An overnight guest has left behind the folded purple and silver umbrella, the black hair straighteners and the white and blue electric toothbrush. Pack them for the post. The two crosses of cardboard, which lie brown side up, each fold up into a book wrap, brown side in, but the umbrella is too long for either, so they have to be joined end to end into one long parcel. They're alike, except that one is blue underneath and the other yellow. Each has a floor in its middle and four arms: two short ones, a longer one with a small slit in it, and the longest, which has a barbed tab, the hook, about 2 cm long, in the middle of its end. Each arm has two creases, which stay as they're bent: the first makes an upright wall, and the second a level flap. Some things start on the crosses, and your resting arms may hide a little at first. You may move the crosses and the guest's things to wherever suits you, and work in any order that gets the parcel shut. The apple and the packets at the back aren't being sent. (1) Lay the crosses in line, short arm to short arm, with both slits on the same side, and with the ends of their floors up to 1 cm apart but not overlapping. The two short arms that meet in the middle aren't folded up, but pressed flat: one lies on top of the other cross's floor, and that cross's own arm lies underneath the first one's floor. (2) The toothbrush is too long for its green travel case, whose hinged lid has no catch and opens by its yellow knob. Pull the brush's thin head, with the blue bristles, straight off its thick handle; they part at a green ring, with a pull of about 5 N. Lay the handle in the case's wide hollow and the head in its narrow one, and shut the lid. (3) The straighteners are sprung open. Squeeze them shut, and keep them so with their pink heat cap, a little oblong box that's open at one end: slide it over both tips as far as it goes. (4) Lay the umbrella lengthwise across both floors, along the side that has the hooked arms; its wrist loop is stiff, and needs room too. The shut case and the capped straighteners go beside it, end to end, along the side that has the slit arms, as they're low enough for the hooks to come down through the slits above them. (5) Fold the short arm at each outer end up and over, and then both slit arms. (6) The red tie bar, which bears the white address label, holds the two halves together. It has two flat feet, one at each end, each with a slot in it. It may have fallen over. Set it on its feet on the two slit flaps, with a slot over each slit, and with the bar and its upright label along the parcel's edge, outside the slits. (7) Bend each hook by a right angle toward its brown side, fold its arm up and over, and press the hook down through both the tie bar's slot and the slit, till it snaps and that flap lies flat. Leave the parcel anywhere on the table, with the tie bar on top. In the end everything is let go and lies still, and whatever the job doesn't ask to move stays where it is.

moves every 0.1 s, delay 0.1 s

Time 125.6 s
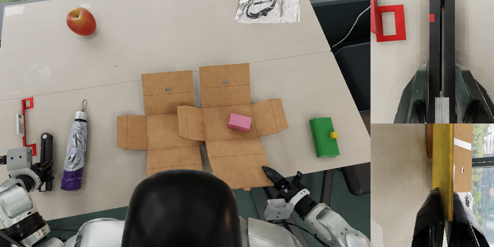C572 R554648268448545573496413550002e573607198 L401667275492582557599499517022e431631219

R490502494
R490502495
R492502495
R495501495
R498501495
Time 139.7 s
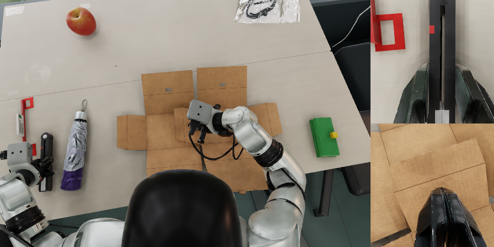C572 R506657300436575515527504596000e562631260 L400668278492583555599498517022e430630222

R499496505
R499496505503500499500
R499496505503500499500
R500497505
R500498503
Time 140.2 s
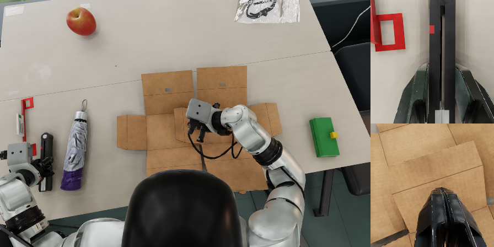C572 R506656301436576515527503596000e561630261 L400668278492583555599498517022e430630222

R500499502
hold
hold
R497505501
R495511502
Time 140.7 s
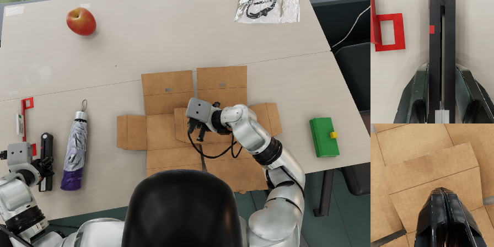C572 R506656301437576516527502596000e561630261 L400668278492583555599498517022e430630222

R492516501
R493517500
R495512500
R497510500
R497511499
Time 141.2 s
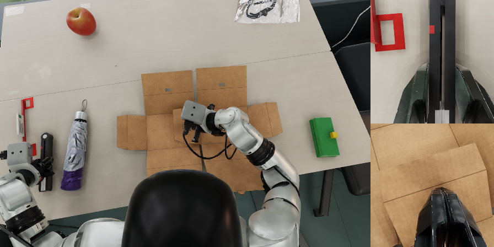C572 R503661302437576516527501596000e559633261 L400668278492583555599498517022e430630222

R498511499
R498510499
R500509498
R502510498
R504509498
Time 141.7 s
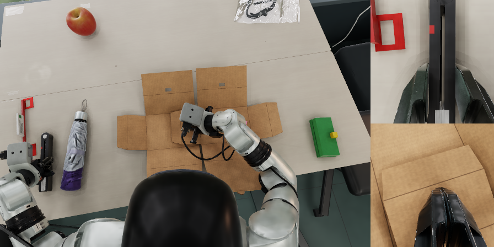C572 R502665302437576517527501596000e558634260 L400668278492583555599498517022e430630222

R503507498
R502504499
R502503499
R502503499
R502502499
R502502499
R502502499
R501502499
hold
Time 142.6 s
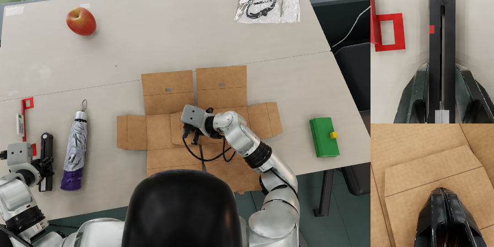C572 R503666301436575517526501596000e558635259 L400668278492583555599498517022e430630222

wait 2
R501492499 L500483500
R501483499 L499466500
R499478500 L508458502503501498490
R496474501 L518459506507501496490
R496478500 L521467505508501495490
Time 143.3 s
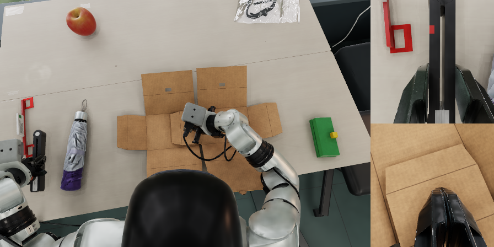C572 R504663302439577517528501596000e559633260 L401658277492583555599498517022e428626222

R510482506501499502540 L526472507509502494490
R523486513501500502540 L532476507511502493490
R531486519501500502540 L538477509512502491490
R520489514500499503530 L527484505509502493490
R521489512501499503517 L529484506508502493490
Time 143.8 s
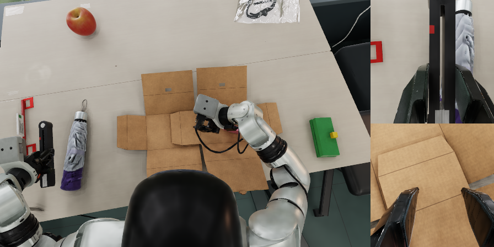C572 R513658305439578518529501596050e564629260 L413647280501574567598487513022e429627220

R526488511501499502506 L533483507510502492490
R535488513 L545477510513505489490
R523490509501500501500 L532481508511504492490
R524492503500500500500 L532482507510504491490
R529494498499500498500 L532482507511503491490e503497486
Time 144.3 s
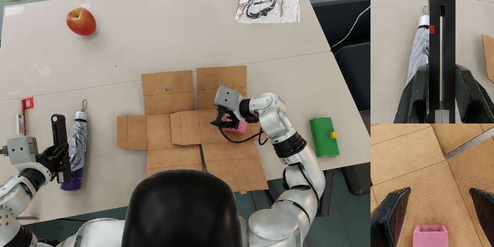C572 R526656309440578517530502595061e569625258 L425641283508565576597477510022e429627217

R538494496499500497500 L540479509513505488490e504493480
R524494498 L529484508510503492490
R520496491500500498500 L528482510511503490490
R522499483500500496500 L528484508510503489490
R527499477500500494500 L532483509511503487490
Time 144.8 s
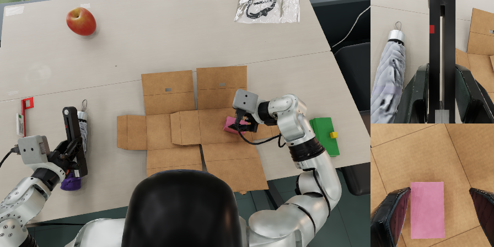C572 R540658305447583515532503595061e574622254 L437634285517553583594466502022e430624211

R516496486501499497500 L524483510510503490490
R504493496 L526479512513503488490
R498492502 L530477513515503485490
R498493502 L526483510512502487490
R499494502 L527482510512503485490
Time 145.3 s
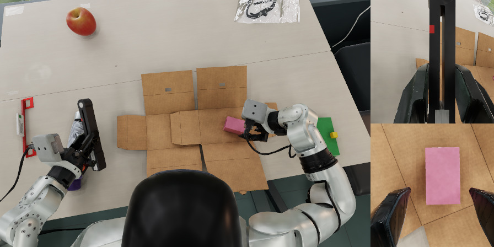C572 R546658299451586514532502595061e578620248 L450628289529537589588453491022e430613205

R499494502 L529482511513503483490e498511507
R499494502 L521488507509502487490e499507505
R499496502 L520490507508502487490
R499497502e502494501 L524488509510504485490
R500498501e502494501 L530486512513505482490
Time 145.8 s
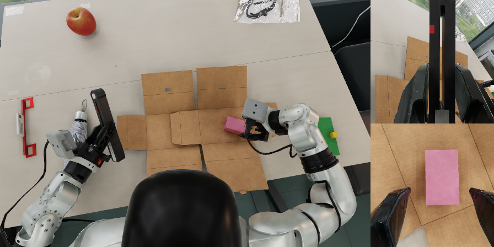C572 R545657300450585515532502595061e578619248 L462621292539515591576439477022e430618208

L529489511512505481490
L529491510511506481490
L529492510511506481490
L528493511511507481490
L528493510510507481490
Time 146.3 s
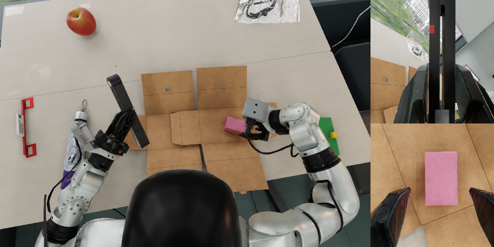C572 R545657300450585515531502595061e579618248 L475614298547483587554428457022e433632218

L528494510510508482490
L528493509511508482490
L519497506507505489490
L518497505506505490490
L517495504507505490490
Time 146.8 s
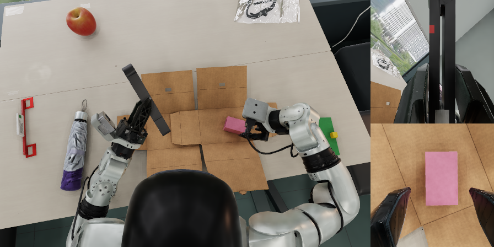C572 R545657300450585515531502595061e579618248 L485610302547459578531425442022e443644227

L518493505508506488490
L513497502505504493490
L511497501504504494490
L511495501504504494490
L511494502505504493490
